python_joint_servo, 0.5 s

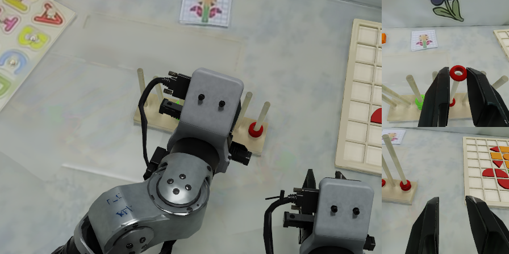R joints -15 -29 13 -33 43 43 -27, 318 -129 88, 90 12 -42, 13 -99 0, 25. L joints -44 0 -20 -11 -32 56 45, 383 3 124, 91 -10 -41, -11 -99 -1, 17. Camera 117 -24 711, 34 9 -94, 24 -97 0
right.servo_j([-0.261, -0.502, 0.222, -0.581, 0.743, 0.754, -0.477])
right.gripper.move(0.025)
left.servo_j([-0.774, 0.005, -0.356, -0.194, -0.551, 0.974, 0.792])
left.gripper.move(0.017)

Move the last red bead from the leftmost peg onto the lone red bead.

right.gripper.move(0.024)
left.servo_j([-0.760, 0.015, -0.367, -0.181, -0.542, 0.948, 0.774])
left.gripper.move(0.011)
